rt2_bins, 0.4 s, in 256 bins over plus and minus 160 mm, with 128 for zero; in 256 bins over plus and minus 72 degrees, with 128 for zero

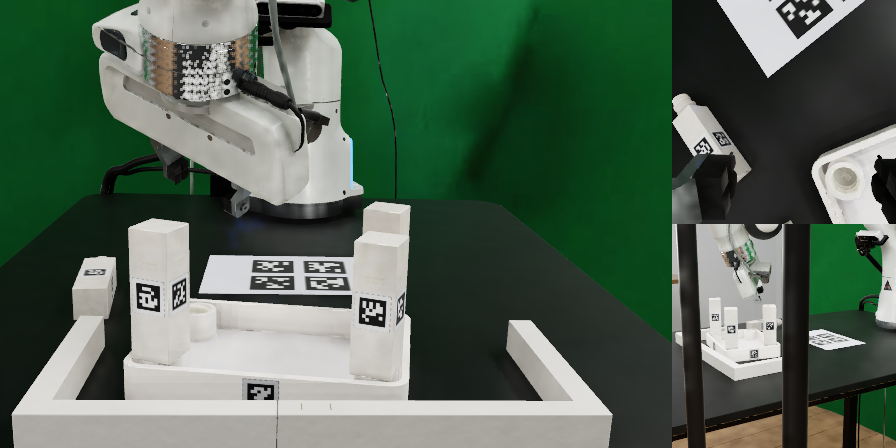R 457 -125 138, -46 3 -89, 60 74 -29, 57. Camera 1151 -107 276, -96 14 -24, 13 99 3

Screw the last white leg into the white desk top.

0 112 88 110 145 129 162 71
